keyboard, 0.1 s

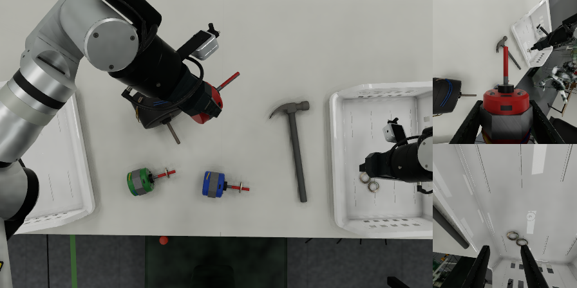R 410 825 -60, -18 97 -18, 98 16 -11, 49. L -37 594 87, 52 81 -27, 65 -58 -50, 70. Camera 896, -1 100 1, 100 1 0

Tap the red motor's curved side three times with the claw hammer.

R> a21 r4 w10 i2 q1 l1 L> x15
